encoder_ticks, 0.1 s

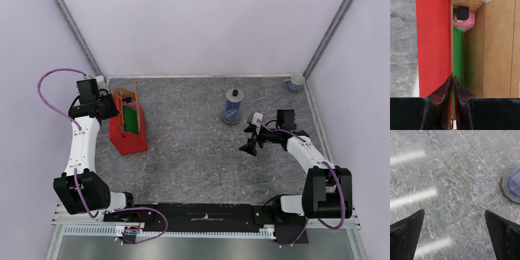R joints 0 78 43 -21 -58 -51, 283 -171 126, 28 86 -43, 95 -32 -1, 86. L joints 12 80 76 -41 6 -7, 365 358 224, 70 5 -71, 22 -96 15, 2. Camera -153 -5 970, 50 4 -87, 2 -100 -4
2048,2930,2536,1806,1383,1466,86,2184,2954,2908,1581,2116,1969,2

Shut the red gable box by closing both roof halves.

2048,2930,2536,1806,1383,1466,86,2188,2956,2908,1579,2110,1972,18
